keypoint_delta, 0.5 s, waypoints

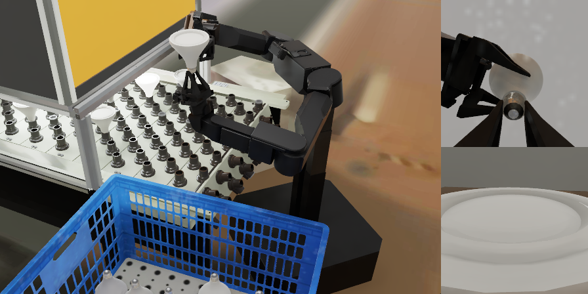R -92 583 1344, -27 10 -96, -96 0 27, 64. L -92 638 1347, -20 -97 12, -60 2 -80, 24. Camera 1156, 0 56 83, 100 0 0

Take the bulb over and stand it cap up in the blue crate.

R500500500534500491465500510 L500500500504500505496500495
